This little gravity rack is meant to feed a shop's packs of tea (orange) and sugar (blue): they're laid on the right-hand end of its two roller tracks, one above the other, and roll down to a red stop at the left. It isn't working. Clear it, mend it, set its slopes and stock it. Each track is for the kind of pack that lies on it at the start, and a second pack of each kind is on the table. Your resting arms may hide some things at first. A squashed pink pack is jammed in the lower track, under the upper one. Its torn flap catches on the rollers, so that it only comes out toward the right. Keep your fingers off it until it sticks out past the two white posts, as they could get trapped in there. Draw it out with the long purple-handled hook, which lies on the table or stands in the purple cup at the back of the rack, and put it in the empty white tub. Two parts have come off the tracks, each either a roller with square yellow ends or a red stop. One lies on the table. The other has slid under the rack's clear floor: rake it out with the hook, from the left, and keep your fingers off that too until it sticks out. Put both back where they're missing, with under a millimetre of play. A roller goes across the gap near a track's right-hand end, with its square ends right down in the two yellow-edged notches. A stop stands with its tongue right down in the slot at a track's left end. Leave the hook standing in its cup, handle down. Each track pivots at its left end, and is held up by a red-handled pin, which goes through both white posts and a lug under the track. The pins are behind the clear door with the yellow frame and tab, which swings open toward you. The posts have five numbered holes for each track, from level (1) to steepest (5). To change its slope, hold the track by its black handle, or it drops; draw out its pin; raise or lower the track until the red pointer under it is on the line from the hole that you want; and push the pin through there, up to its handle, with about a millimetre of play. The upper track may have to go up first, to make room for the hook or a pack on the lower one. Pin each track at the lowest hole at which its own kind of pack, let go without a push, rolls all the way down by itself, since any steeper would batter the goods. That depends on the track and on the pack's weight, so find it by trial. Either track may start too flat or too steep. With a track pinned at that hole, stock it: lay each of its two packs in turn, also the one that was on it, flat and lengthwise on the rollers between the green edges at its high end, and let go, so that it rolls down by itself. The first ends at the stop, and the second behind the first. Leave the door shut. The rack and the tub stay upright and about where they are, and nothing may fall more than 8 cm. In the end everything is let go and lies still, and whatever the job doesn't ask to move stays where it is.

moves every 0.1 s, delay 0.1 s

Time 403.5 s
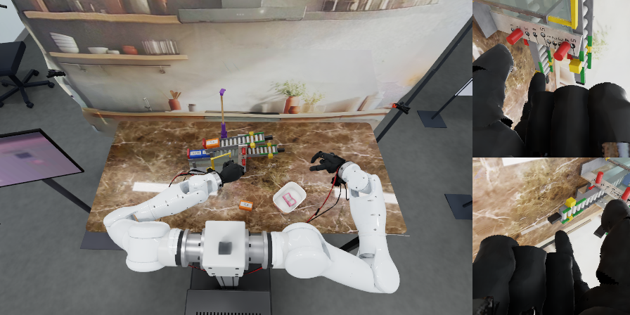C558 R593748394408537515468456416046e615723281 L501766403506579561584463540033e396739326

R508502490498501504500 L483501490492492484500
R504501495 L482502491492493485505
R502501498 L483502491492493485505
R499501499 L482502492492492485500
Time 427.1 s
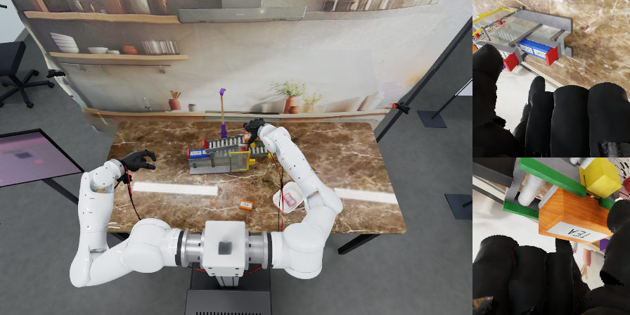C558 R525755442453588499504501400053e588730342 L411749399589546498480542589045e384733289

hold
hold
hold
R503490495
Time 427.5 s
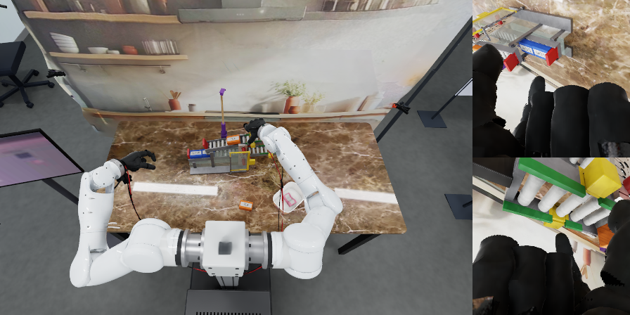C558 R525755442453588499504501400053e588730342 L411749399589546498480542589045e384733289

R507481490
R508474489
R508474489
R504483494
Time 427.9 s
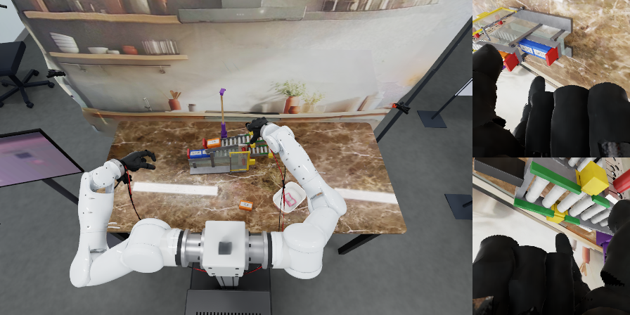C558 R528747437453588498504500400053e591728340 L411749399589546498480542589045e384733289

R501493499
hold
hold
R503502486504502502500
R506505472509503504500
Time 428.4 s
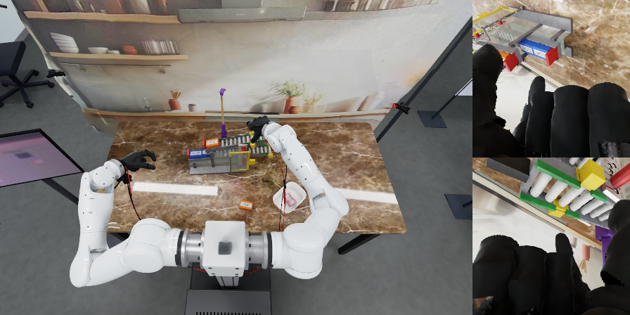C558 R528745436452587502502503400053e594729337 L411749399589546498480542589045e384733289

R507511463510502505500
R504508475505500503500
R504510476504501504500
R505511472507503506500
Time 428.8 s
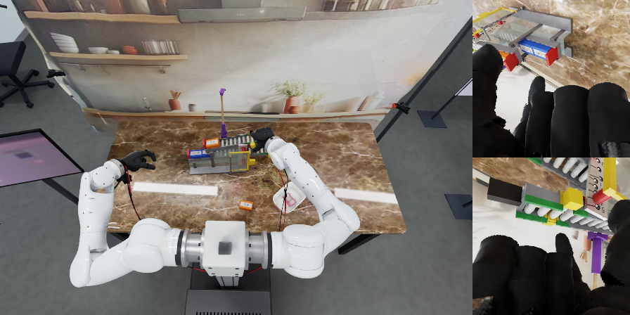C558 R530747425446583513499515401053e602732323 L411749399589546498480542589045e384733289

R505518464507503506500
R502512476504501503500
R502515477503501503500
R503516474505503506500
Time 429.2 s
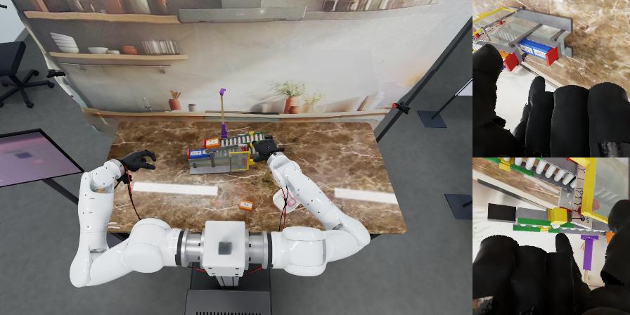C558 R531752415442578523494524403053e607733310 L411749399589546498480542589045e384733289

R503524466504504506500
R501516478502502503500
R499518479500501504500
R500521477502503506500
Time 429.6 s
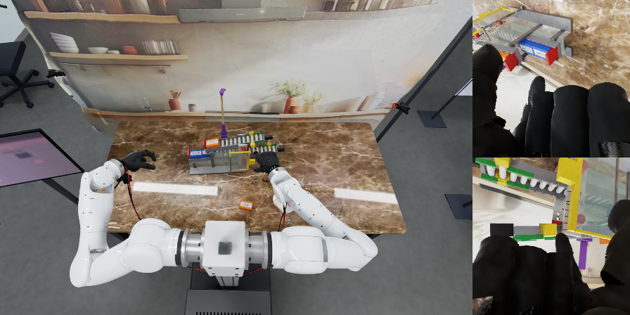C558 R532758405437572529488529405053e610733299 L411749399589546498480542589045e384733289

R500529470500504506500
R500520480499502503500
R499520482499501503500
R498524480499503505500
